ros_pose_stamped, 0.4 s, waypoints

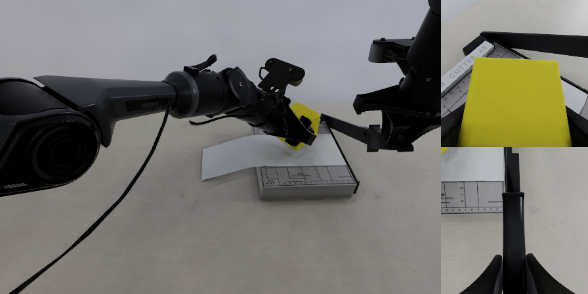R 344 -284 173, 16 0 -99, 0 -100 0, 19. L 477 -168 105, 46 -66 -60, -82 -58 0, 61. Camera -12 -17 454, 77 0 -63, -1 -100 -2
right_pose: {position: {x: 0.3438, y: -0.2840, z: 0.1734}, orientation: {x: 0.997, y: 0.002, z: 0.082, w: 0.000}}
right_gripper: {position: 0.0188}
left_pose: {position: {x: 0.4768, y: -0.1683, z: 0.1047}, orientation: {x: 0.793, y: -0.411, z: 0.398, w: 0.207}}
left_gripper: {position: 0.0606}

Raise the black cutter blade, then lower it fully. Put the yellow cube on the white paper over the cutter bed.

right_pose: {position: {x: 0.3438, y: -0.2840, z: 0.1734}, orientation: {x: 0.996, y: 0.004, z: 0.085, w: 0.001}}
right_gripper: {position: 0.0000}
left_pose: {position: {x: 0.4748, y: -0.1683, z: 0.0787}, orientation: {x: 0.794, y: -0.411, z: 0.398, w: 0.205}}
left_gripper: {position: 0.0192}
